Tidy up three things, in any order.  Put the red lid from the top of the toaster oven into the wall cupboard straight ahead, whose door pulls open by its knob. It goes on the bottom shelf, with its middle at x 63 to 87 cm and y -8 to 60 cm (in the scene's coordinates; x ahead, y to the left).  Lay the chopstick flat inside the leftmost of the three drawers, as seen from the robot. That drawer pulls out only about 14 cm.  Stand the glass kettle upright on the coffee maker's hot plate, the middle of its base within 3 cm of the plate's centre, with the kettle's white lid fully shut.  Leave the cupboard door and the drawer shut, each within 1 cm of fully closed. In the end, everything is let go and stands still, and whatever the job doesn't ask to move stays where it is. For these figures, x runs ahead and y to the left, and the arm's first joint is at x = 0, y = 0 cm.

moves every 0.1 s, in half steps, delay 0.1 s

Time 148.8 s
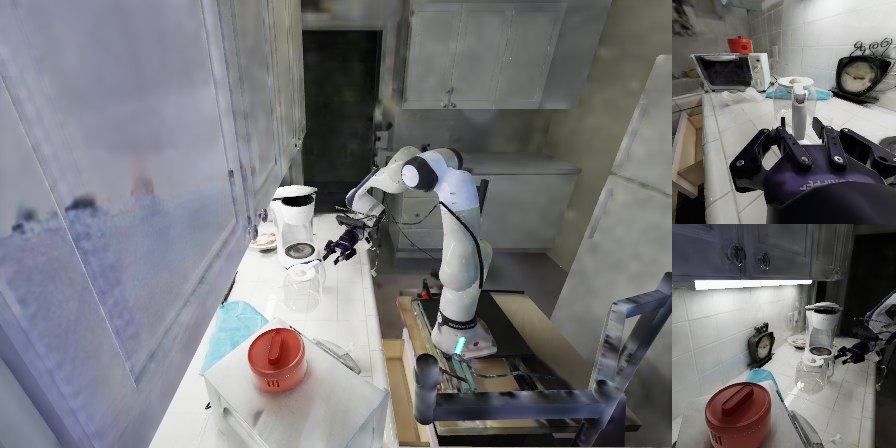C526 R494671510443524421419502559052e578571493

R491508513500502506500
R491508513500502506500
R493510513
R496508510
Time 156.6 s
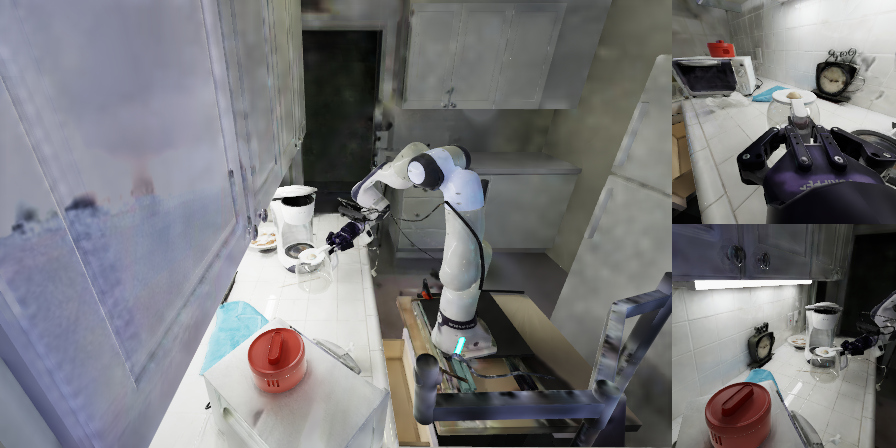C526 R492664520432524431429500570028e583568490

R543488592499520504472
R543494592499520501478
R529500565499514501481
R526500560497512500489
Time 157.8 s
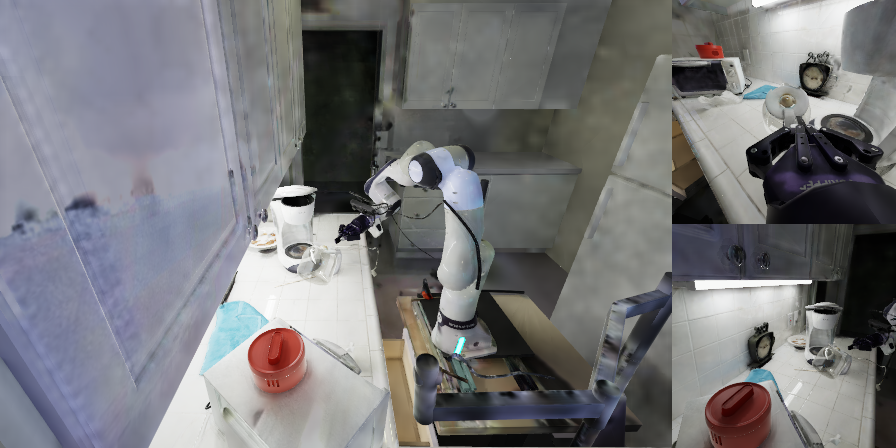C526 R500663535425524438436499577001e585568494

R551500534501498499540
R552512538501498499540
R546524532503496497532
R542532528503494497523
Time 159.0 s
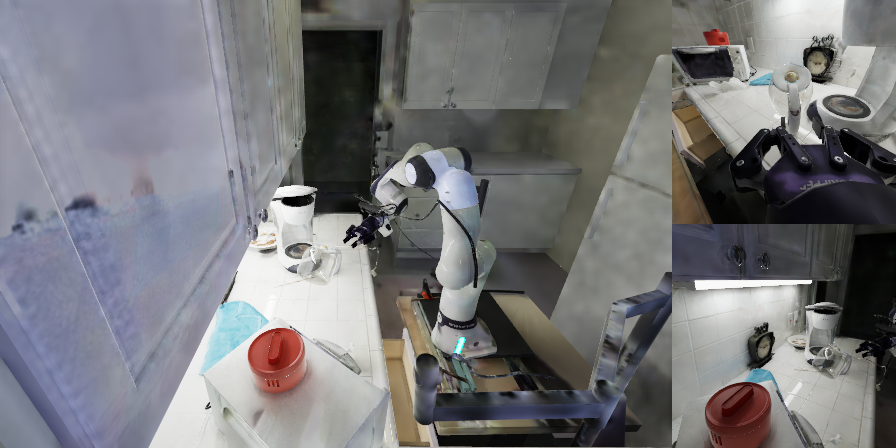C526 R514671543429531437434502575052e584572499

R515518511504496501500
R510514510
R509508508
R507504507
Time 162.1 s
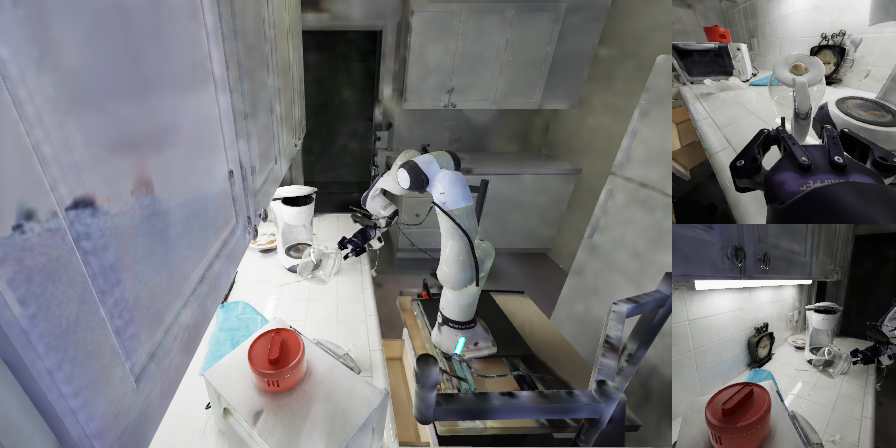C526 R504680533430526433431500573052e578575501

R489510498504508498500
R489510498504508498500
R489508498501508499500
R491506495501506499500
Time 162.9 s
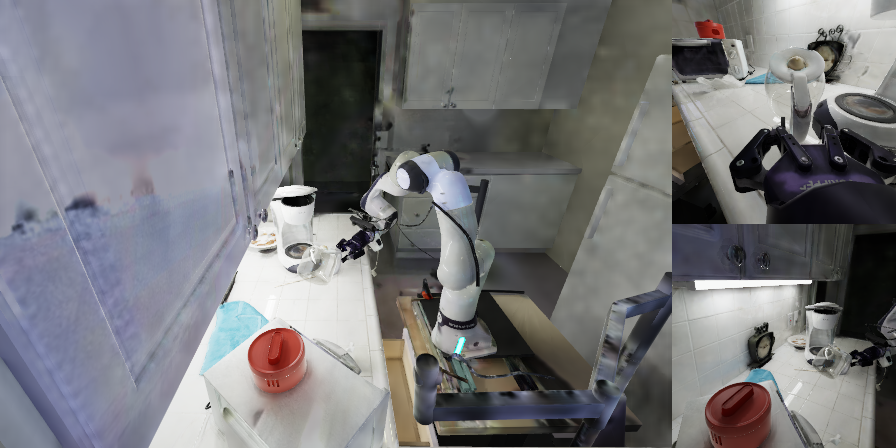C526 R502682533428527436433500575052e578575501

R501492499
R501496499
hold
hold
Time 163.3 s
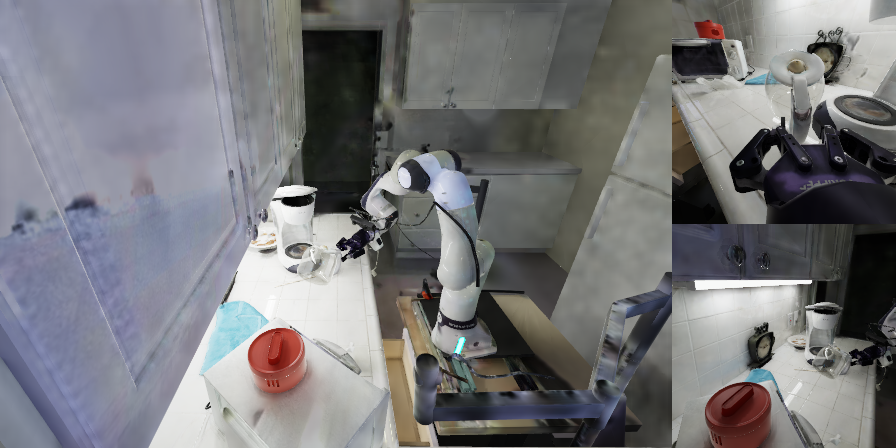C526 R502681532428527436434500575052e578574500

hold
hold
R500502503500500500460
R500502503500500500460
R500502503500500500460
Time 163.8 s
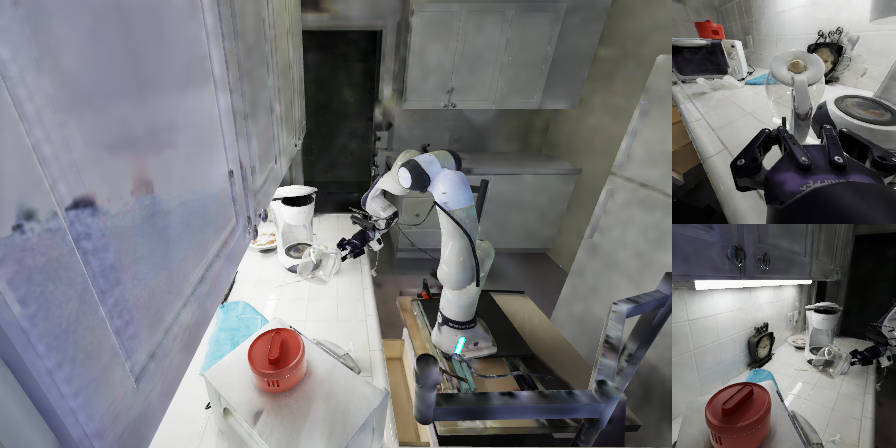C526 R502681532428527436434500575045e578574500

R500502503500500500460
R500502503500500500470
R500502503500500500471
R500502503500500500471
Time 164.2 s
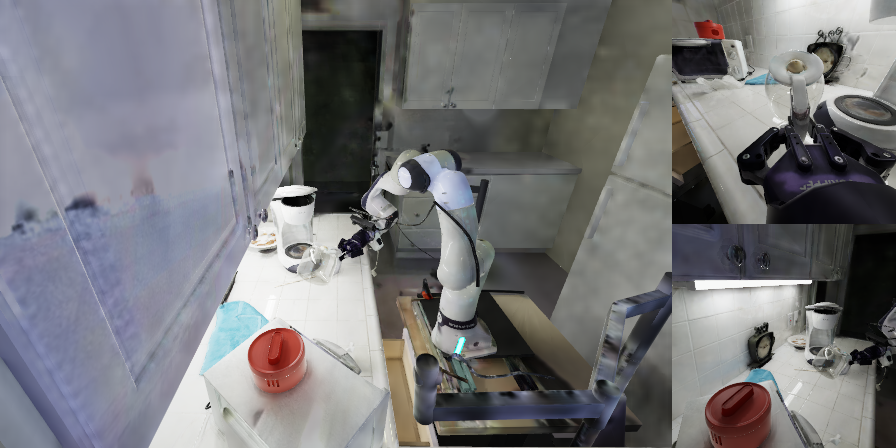C526 R502681532428527436434500575029e579574500

R500502503500500500471
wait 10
R498494493507498493490
R495486485512498484490
R493480475518498478490
R494476462522498474490
R497472451522500474490
R501470443522500474490
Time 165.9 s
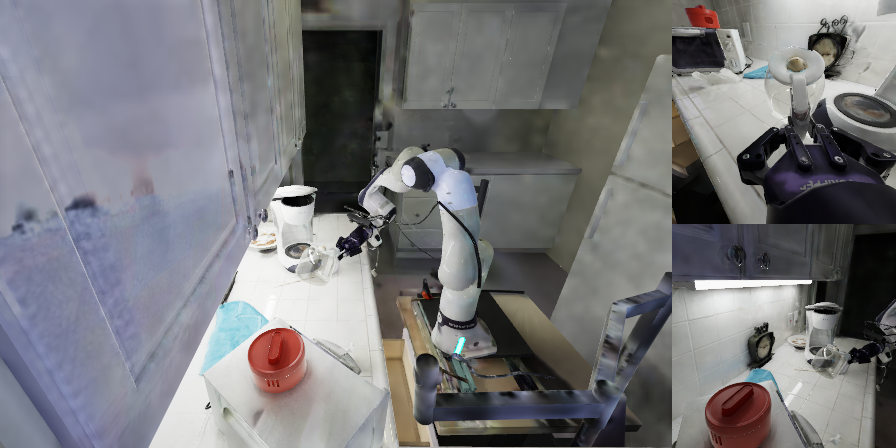C526 R501680532430537439433499575029e581571495

R505474439519500477490
R509478437516498477490
R512482440512498481490
R512484443509498481490
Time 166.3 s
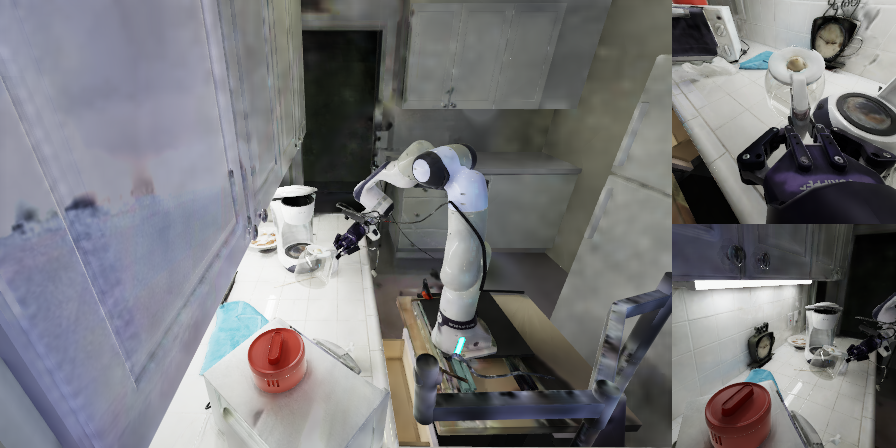C526 R499678529434551444434498575029e586566487

R511486447508498483490
R511488450508498483490
R508490450508498483490
R507492452508498483490
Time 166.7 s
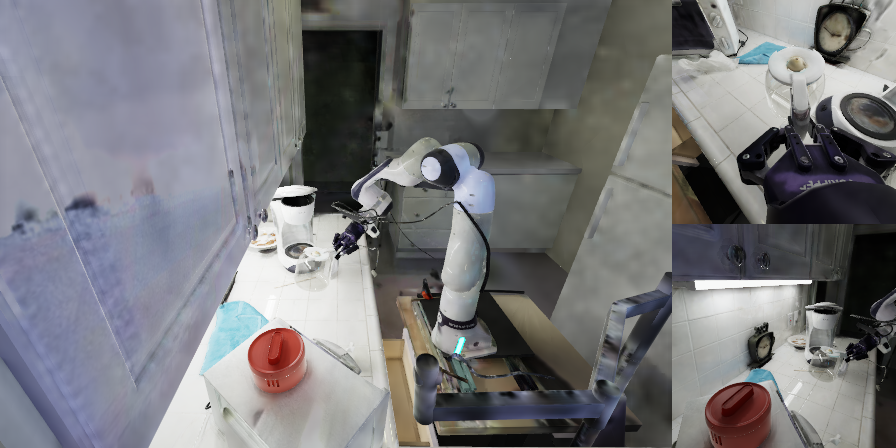C526 R498676526438558447434498575029e590563482

R510494457507498487490
R511496464504498490490
R514498470501496493490
R516500471500496494490
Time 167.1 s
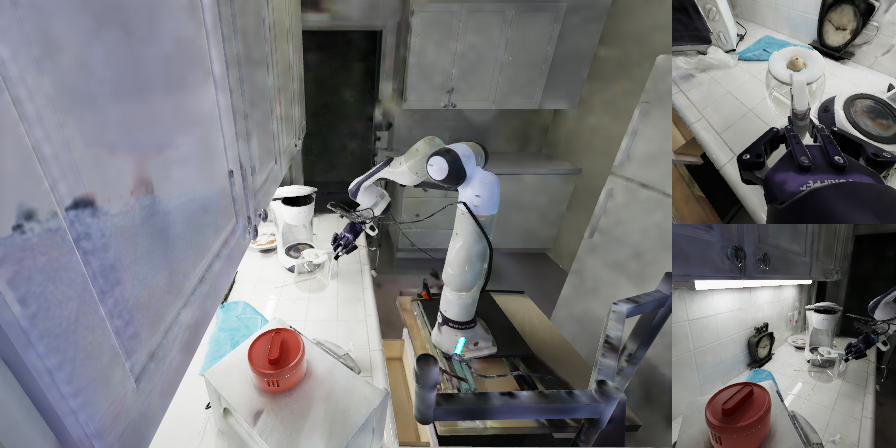C526 R497675524440562450434498576029e592562479

R515500473
R515500473
R513500474
R509498481
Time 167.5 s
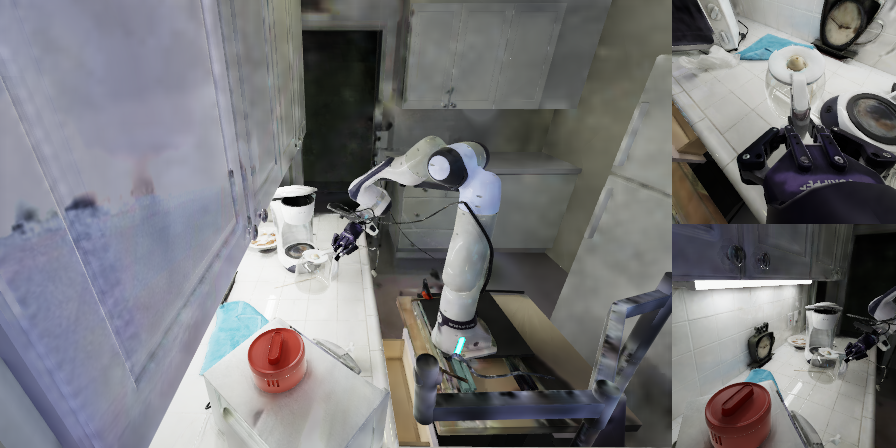C526 R498676522442563449434499575029e593562479

R504498490
hold
hold
R499498504
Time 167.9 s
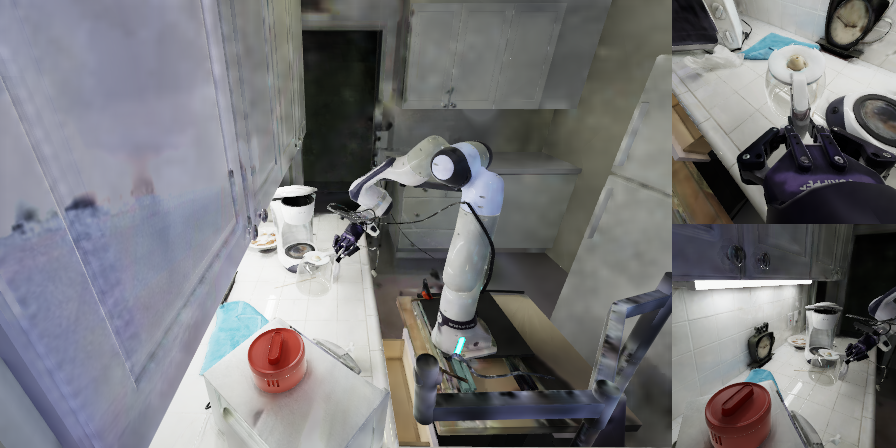C526 R499676520443564448433500574029e595561477

R497498506
R497498506500502500523
R499498504500502500523
R493498499493500510523
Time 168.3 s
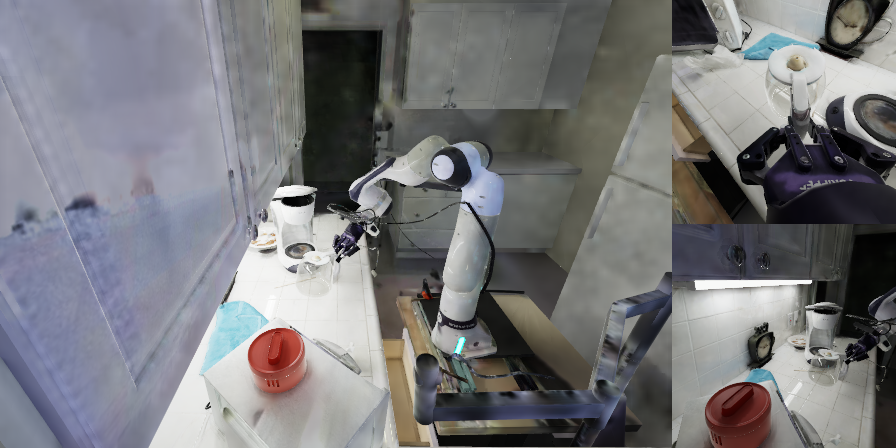C526 R500676520443564449433500574032e595561477

R486500492485500519516
R480502484476500529507
R477508481470498535500
R480514489477498531500
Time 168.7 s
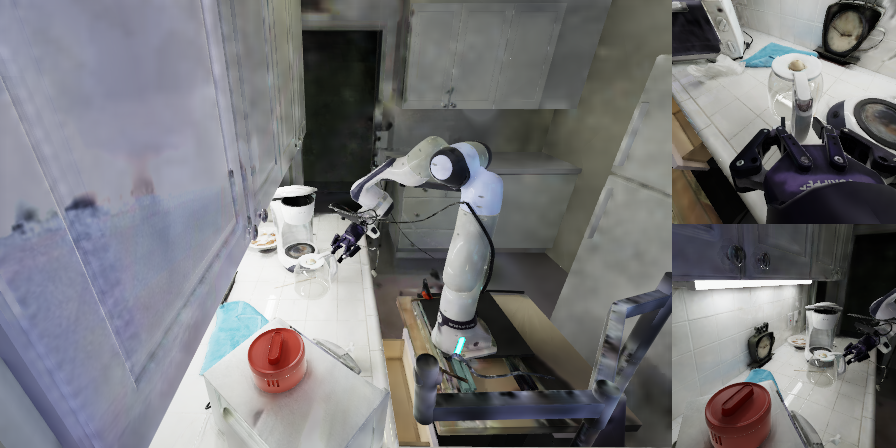C526 R498675517439557445434501575052e594562478

R481516496478498529500
R479512499480498530500
R476506502480498530500
R476508505479498532500
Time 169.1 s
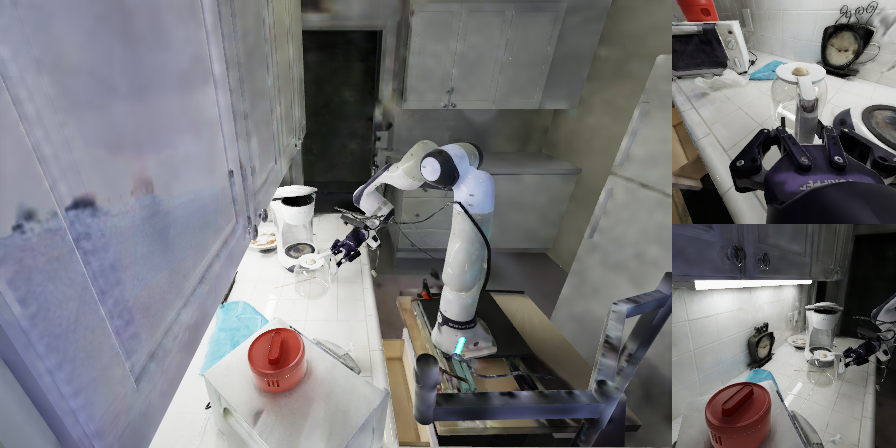C526 R497676514433543439433502575052e588564483

R475510507477498533500
R476510508479500532500
R479510513485500525500
R482508516491500519500
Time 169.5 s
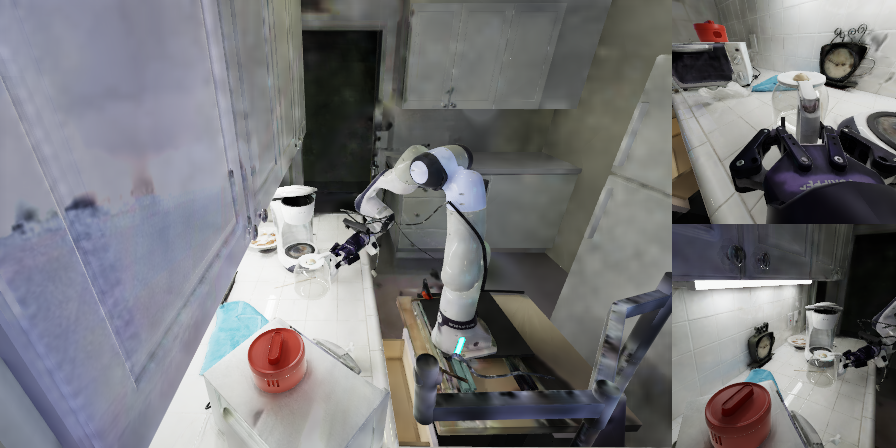C526 R496677512430529435433502574052e583567488

R484502518496500513500
R484498518498502511500
R485496516498502511500
R486496515498502511500
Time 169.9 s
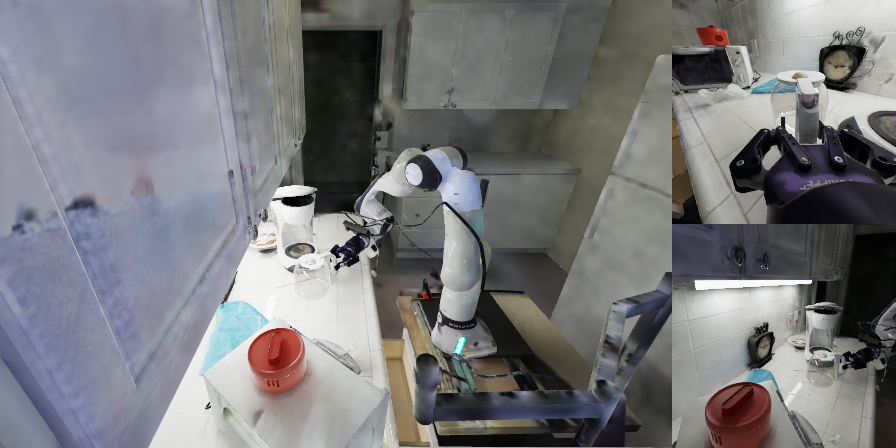C526 R495678512429526434432503574052e580569490

R491500513499500510500
R495504509
R496504504
hold
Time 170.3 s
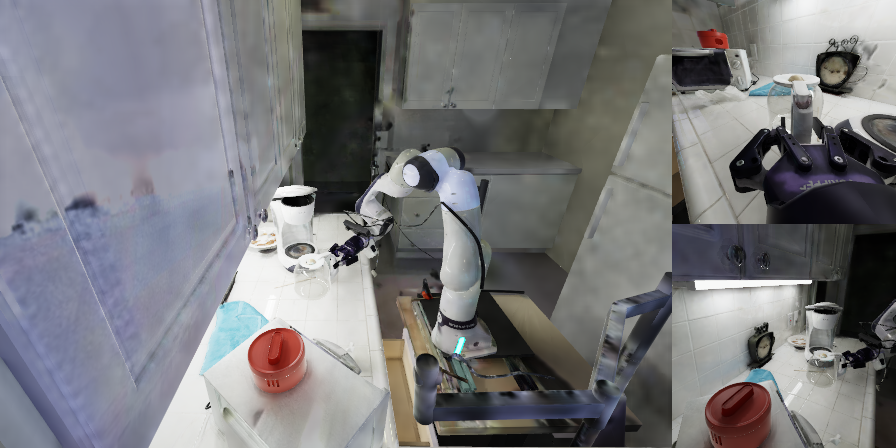C526 R494678514428522435433500574052e579570492

hold
R500496497
R501496499
R501496499
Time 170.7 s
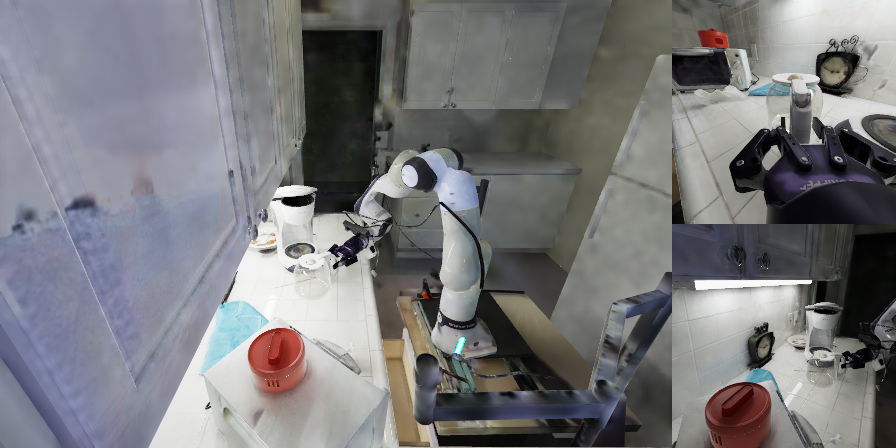C526 R493678514428521434432499574052e578571493

R503496497
R498496493
R494498489
R490498485
R491498486
R494498489
R497500492
R500500494
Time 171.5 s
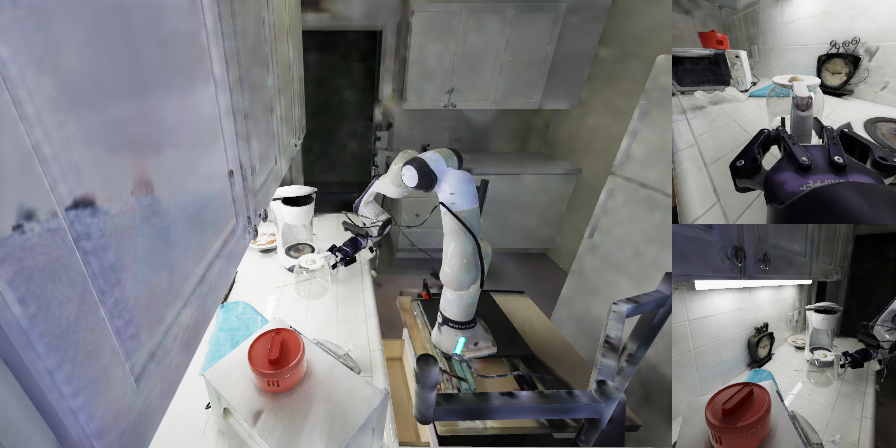C526 R492678513428520434432499573052e578571493

R500500494
R500500494
R500500494
R500500494
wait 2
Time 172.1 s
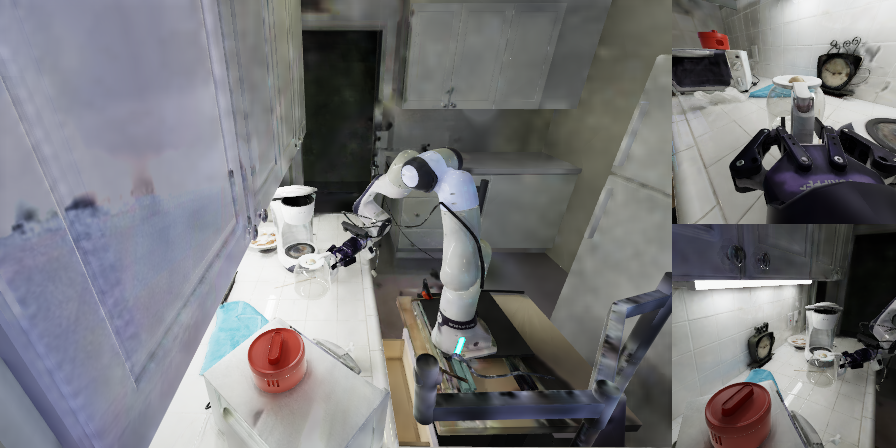C526 R492678512428521434432499573052e578571493

hold
hold
hold
hold
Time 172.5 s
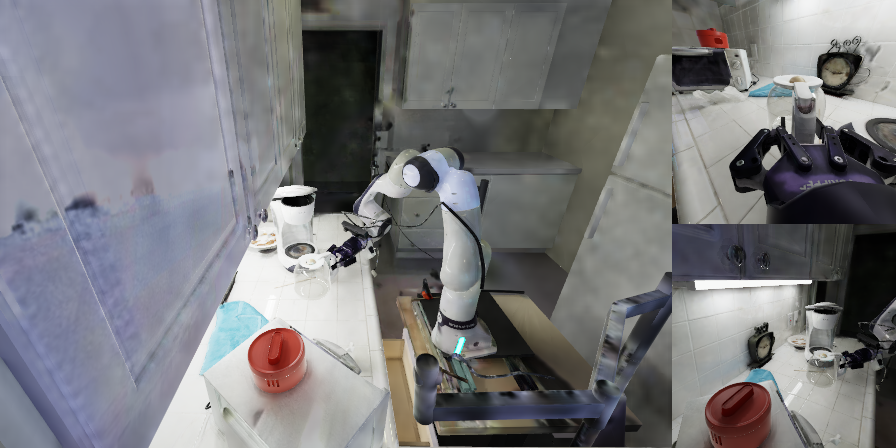C526 R492678512428521434433499574052e579570492

hold
hold
hold
R499502501499500499460
R499502501499500499460
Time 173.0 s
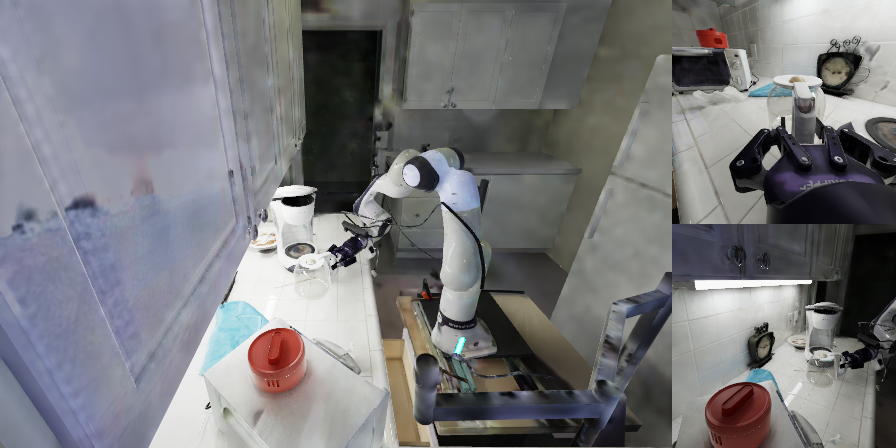C526 R492678512428522434433499574052e579570492

R499502501500500500460
R499502501500500500460
R499502501500500500470
R500502500501500499471
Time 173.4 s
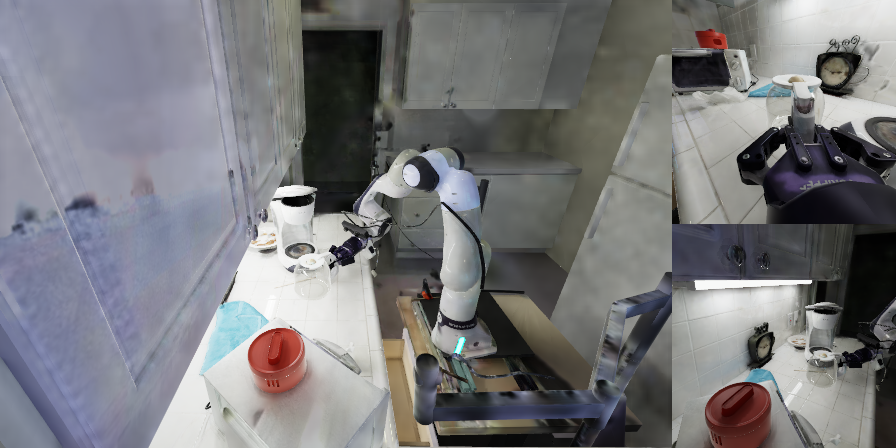C526 R492677513427522435433500574029e579570492

R500502500501500499471
R500502500501500499471
hold
hold
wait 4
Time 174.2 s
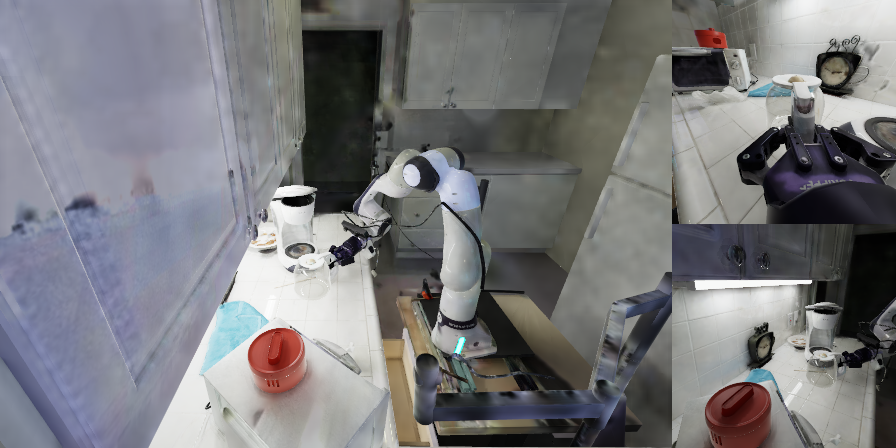C526 R492677513427522435433499574029e579570491

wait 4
R503482500
R503462500
R503440500
R506422497
R505404494
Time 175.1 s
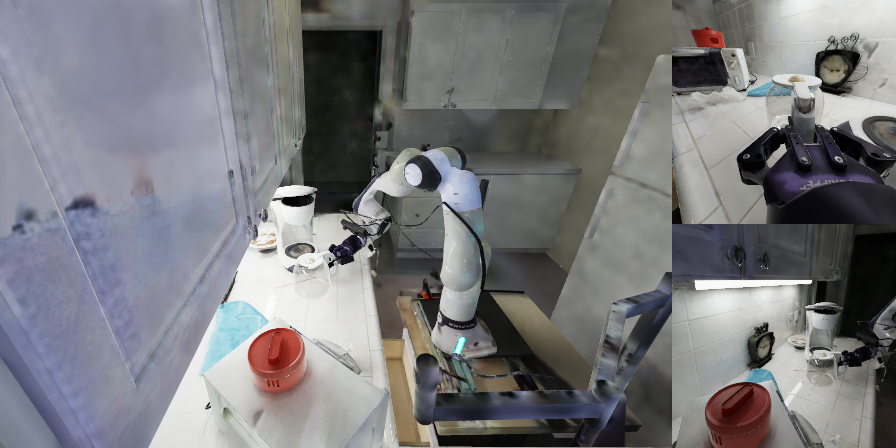C526 R491676513428524436434501575029e580569490

R507394493499498507490
R505414491499498507490
R507436490499498507490
R507456490497496506490
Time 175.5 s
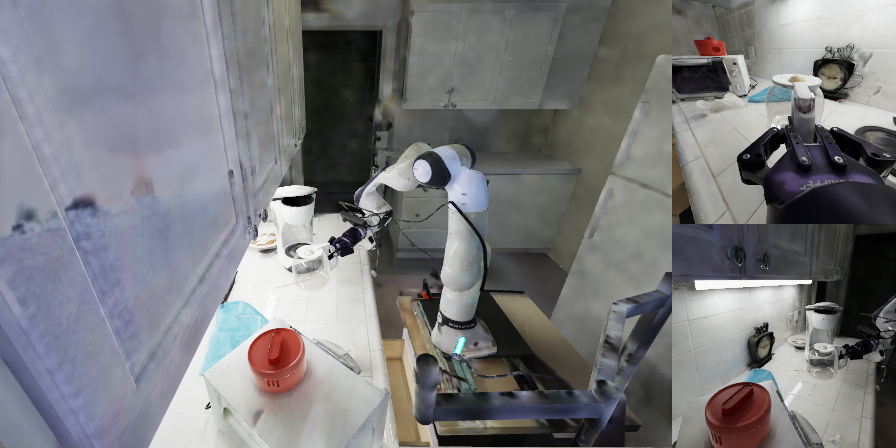C526 R491667514427525436434501575029e585566486

R507468490497496506490
R505472491497496506490
R504470493497496509490
R504470496497496509490
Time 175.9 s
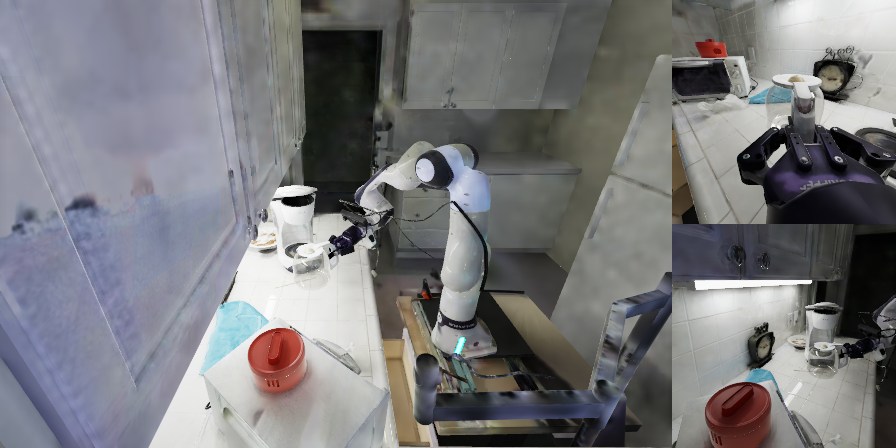C526 R491666513427525436434501575029e587565485

R504474496496496507490
R504480496497498506490
R504490498
hold
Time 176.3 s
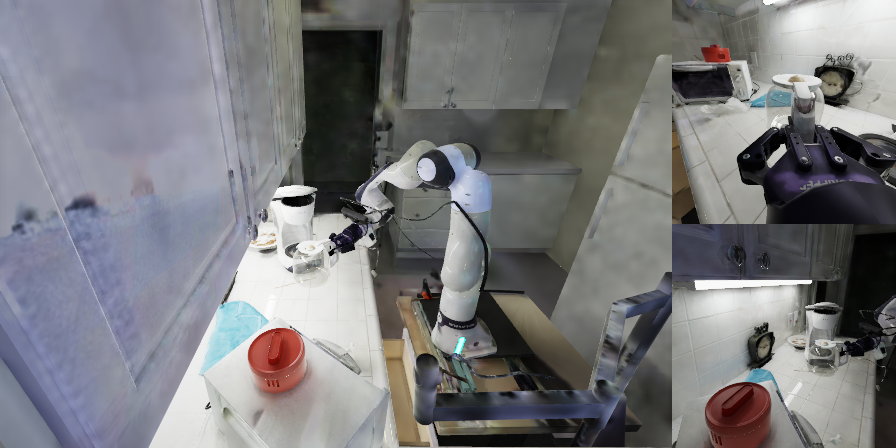C526 R492663513428522435433500574029e588564485

hold
hold
hold
hold
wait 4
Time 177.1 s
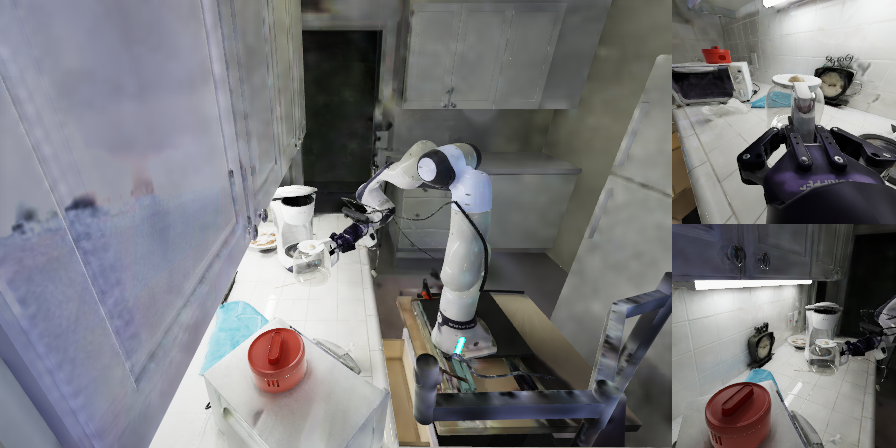C526 R492662513427522435433500574029e588564485

hold
R505502524501506501490
R513502548500516500490
R518502569500522500490
R521502583500528500490
R512502563500524500490
R508504559500524500490
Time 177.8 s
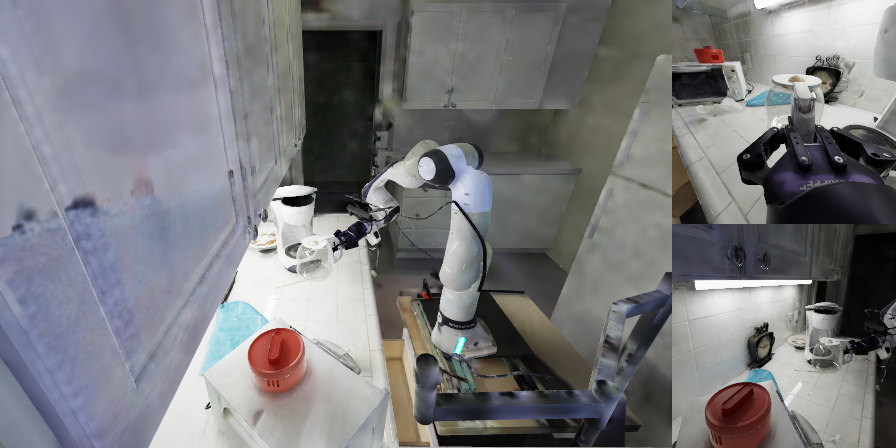C526 R496662521423522440439500579029e589564486

R503504552501522499490
R502506554501522499490
R499504543501518499490
R499504540501516499490
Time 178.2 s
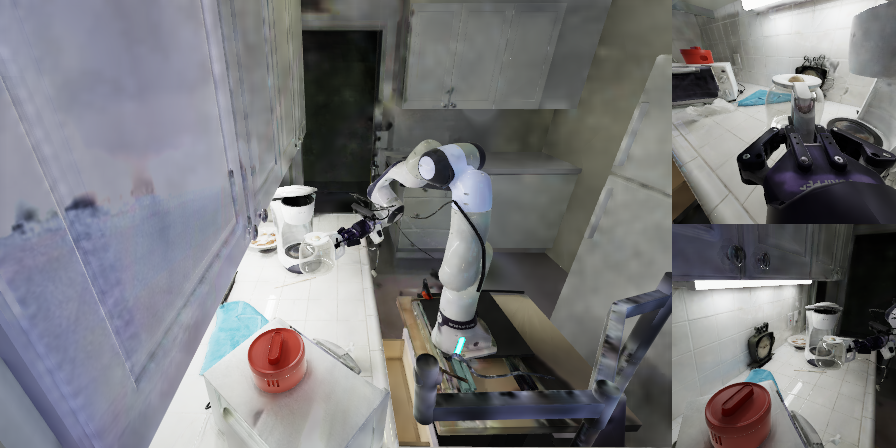C526 R498662528418521447445500584029e591564486

R498504537501516499490
R498506537501516499490
R498506534501516499490
R498506534501516499490
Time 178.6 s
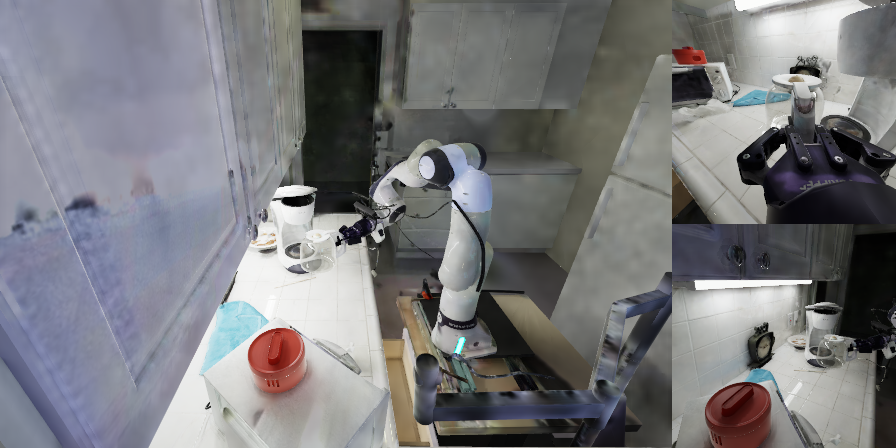C526 R499662531416521450449500586029e591564487

R500506533500514497490
R498506531500514497490
R498506528500512497490
R495506523500512497490
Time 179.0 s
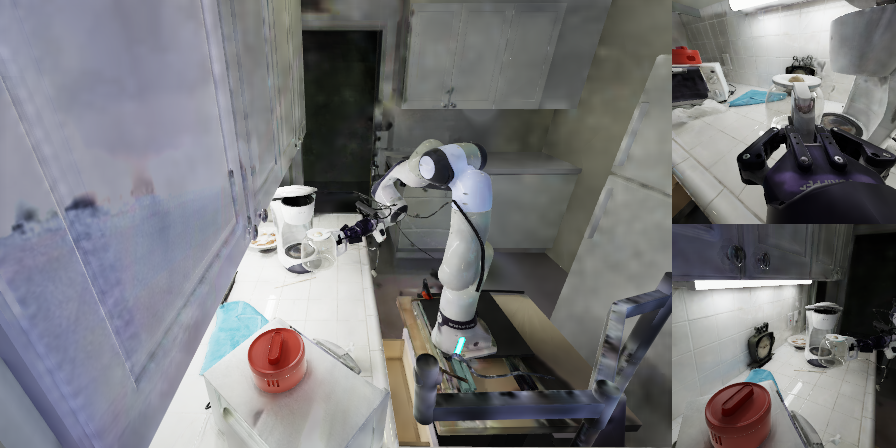C526 R500662534414521453452500587029e591564487

R494506519500510497490
R491506516500508497490
R492506514500508497490
R492506514500508497490
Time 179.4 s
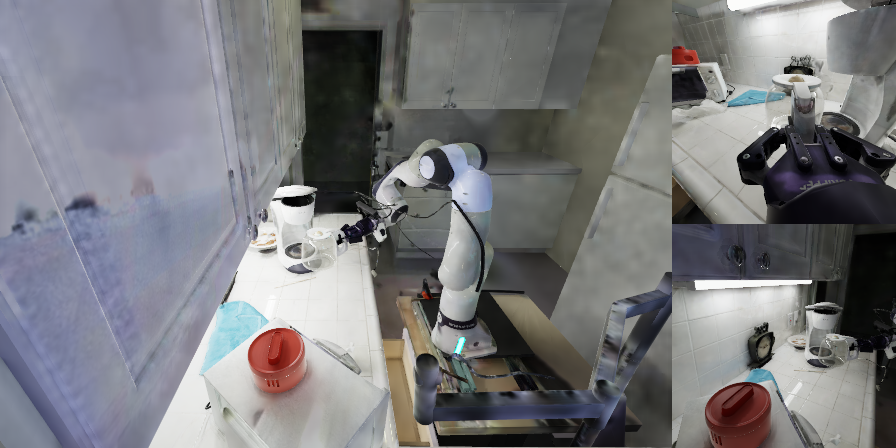C526 R500662535414521454453500588029e592564487

R492504512500506497490
R493504504
R494502500
R496500499
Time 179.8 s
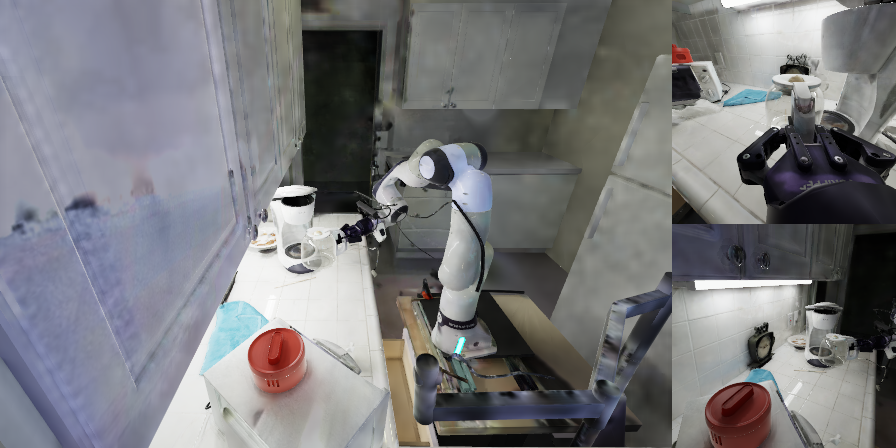C526 R500662537412522457456499590029e591564487

hold
hold
hold
hold
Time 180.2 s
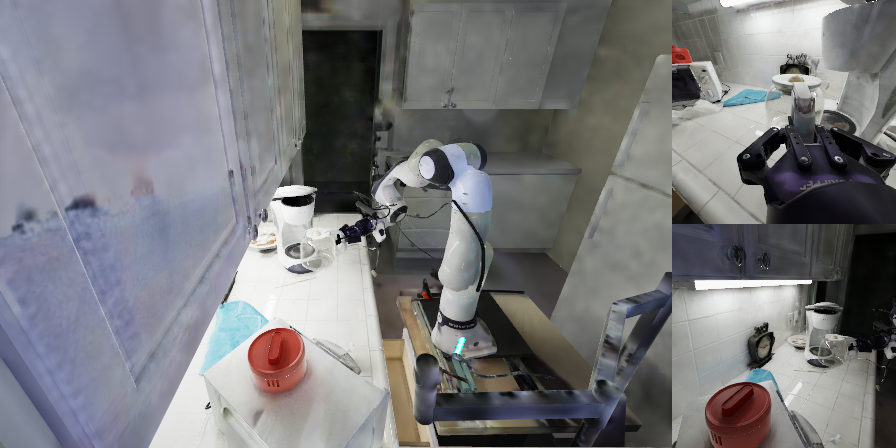C526 R499663536413522457456500590029e591564487

hold
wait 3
R484498518501504501490
R467498535501508501490
R452498554501512501490
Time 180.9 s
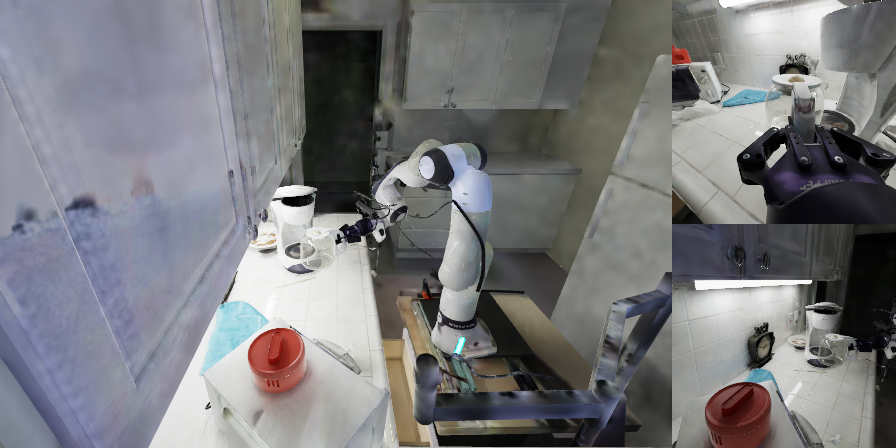C526 R498662537412522458457500590029e591564487

R444504563501512501490
R440512567501512501490
R439518566503512500490
R440520564501512499490
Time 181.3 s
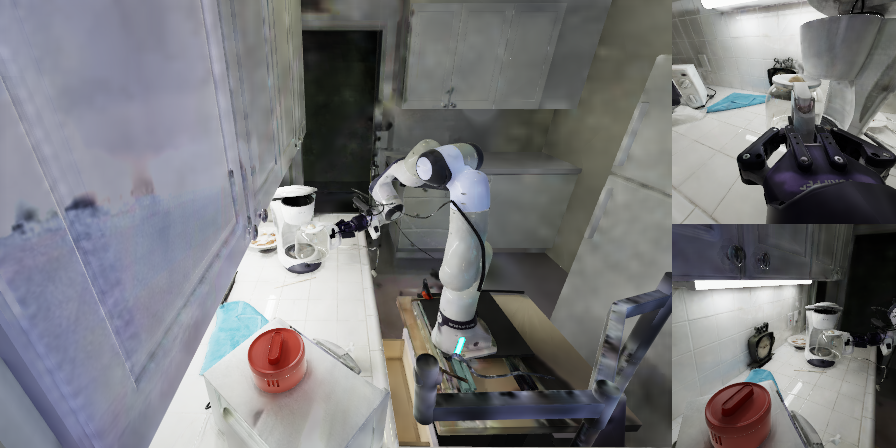C526 R492660545409520465464498593029e589565488

R441520560501512499490
R455516545500510500490
R456510547500510500490
R463510540500508500490
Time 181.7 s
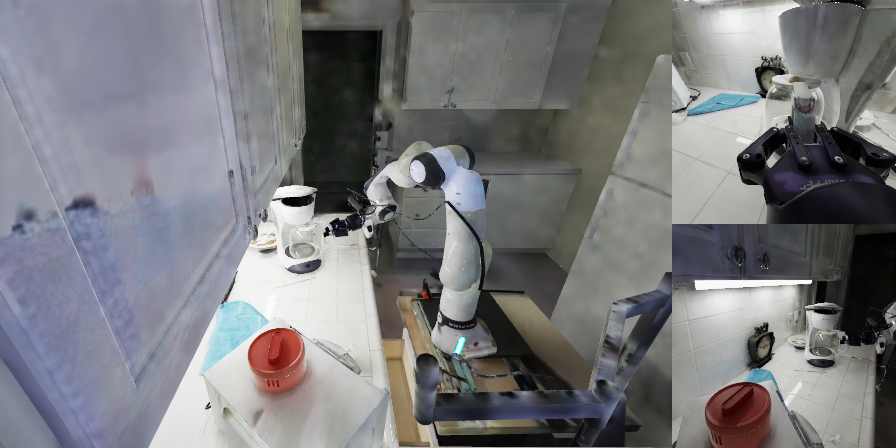C526 R486661552407521470469498595029e584567490

R466510537500508500490
R467512532500508500490
R468514528500506500490
R471516525
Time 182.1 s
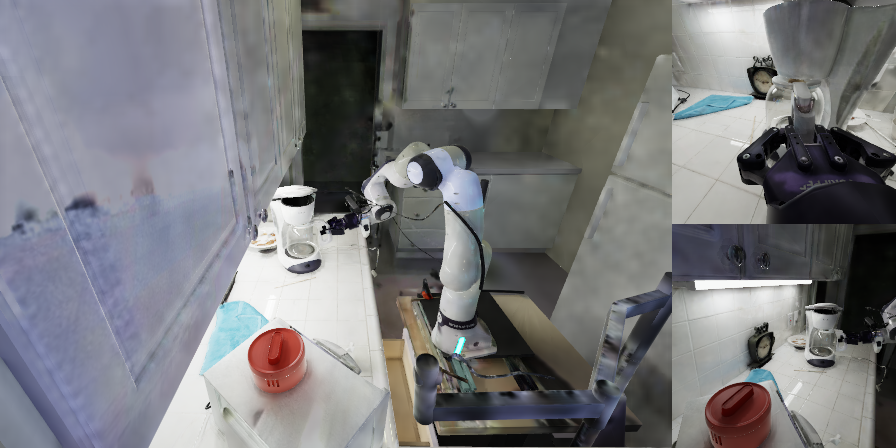C526 R482661556406521474473498596029e583568491

R474518522500504500490
R479524519
R485530513
R488530510
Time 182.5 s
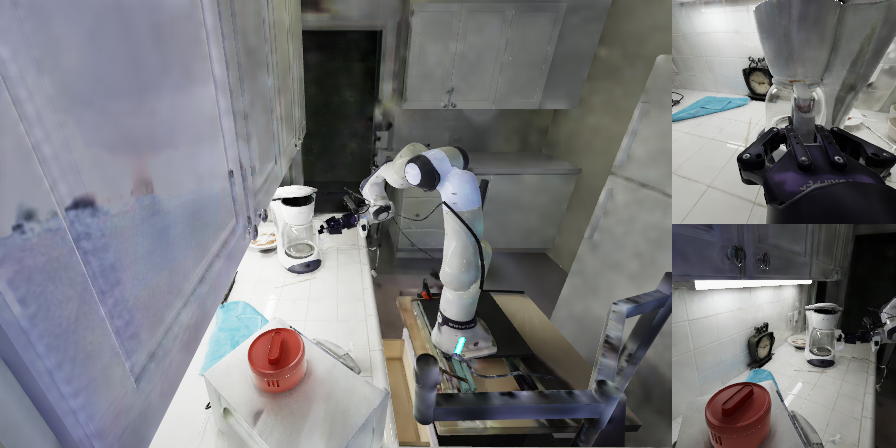C526 R480662558405520476475498597029e581569492

R489526509
R490522507
R490518507
R490516507
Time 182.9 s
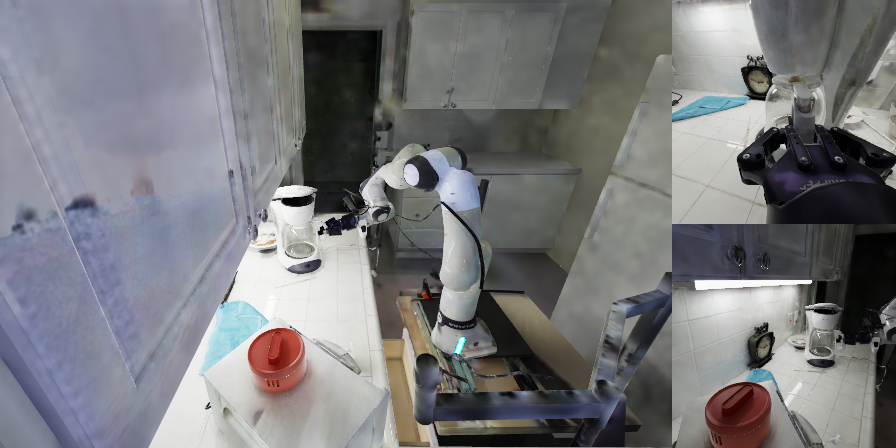C526 R480663558405520476476499597029e580570493

R492514506
R495512506
R500508506
R503508503
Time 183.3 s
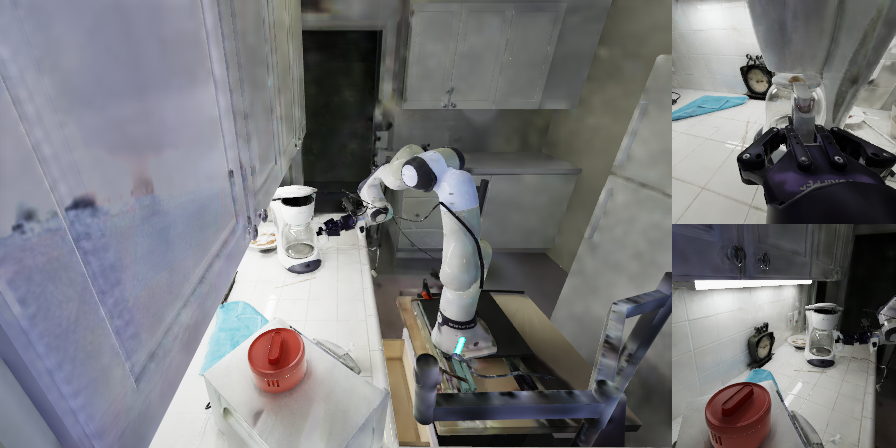C526 R478664559405520476475499597029e579571494

R504506501
R506506500
R504506498
R504506498
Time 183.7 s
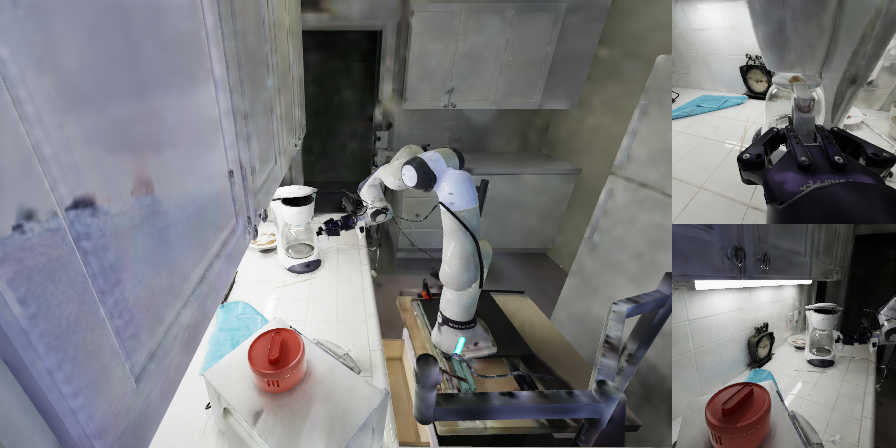C526 R478664559405520476475498597029e579571494

R504506498500500497522
R507506498500500497522
R531500505500500497522
R554494509500500497514
